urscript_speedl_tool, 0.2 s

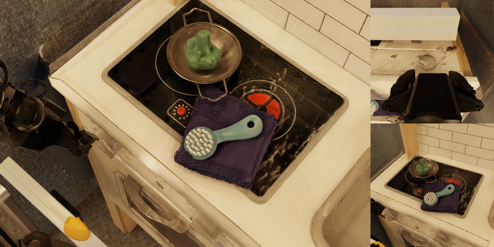R -142 596 305, 28 92 28, -75 3 66, 55. Camera 612, 0 89 46, 100 0 0

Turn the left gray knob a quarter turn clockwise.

halt
